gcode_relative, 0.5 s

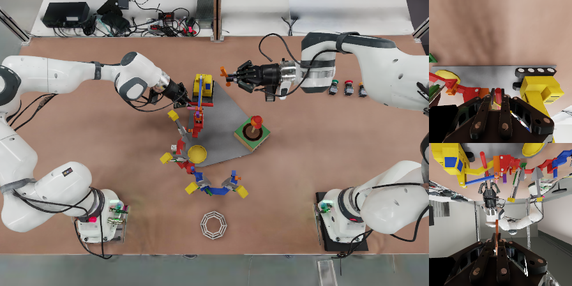R 419 -32 378, 0 99 -11, -100 0 3, 5. L 469 148 115, -4 -52 -85, 100 -7 0, 16. Camera -83 20 1058, 34 0 -94, 0 -100 0

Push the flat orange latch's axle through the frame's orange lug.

T1 G91 G1 X-0.3 Y0.3 Z-0.4 A0.1 B-0.2 C0.1 S0.0
T2 G91 G1 X0.0 Y0.0 Z0.0 A0.0 B0.0 C0.0 S0.4
